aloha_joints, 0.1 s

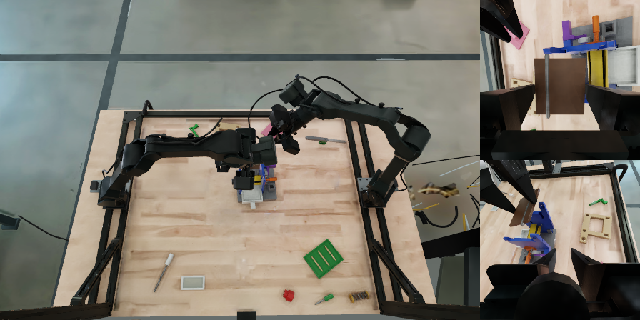R joints -39 99 71 -35 -34 -36, 177 -86 151, -19 65 -73, 98 15 -13, 23. L joints 4 125 121 -72 -21 -170, 89 -11 177, 37 -21 -90, -92 3 -39, 59. Camera -302 28 1027, 42 -1 -91, 0 -100 1
[0.068, 2.177, 2.104, -1.252, -0.366, -2.958, 0.74, -0.679, 1.729, 1.243, -0.607, -0.600, -0.630, 0.29]

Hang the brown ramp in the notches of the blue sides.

[0.063, 2.176, 2.088, -1.230, -0.370, -2.990, 0.24, -0.679, 1.729, 1.243, -0.607, -0.600, -0.630, 0.29]
